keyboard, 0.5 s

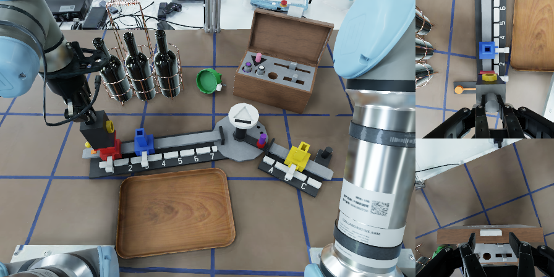R 277 427 781, 0 100 0, 94 0 -35, 62. L -297 503 388, 0 100 -1, 16 -1 -99, 23. Camera 702, -1 84 54, 100 1 0

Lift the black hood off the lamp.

R> x1 L> a1 r65 x23
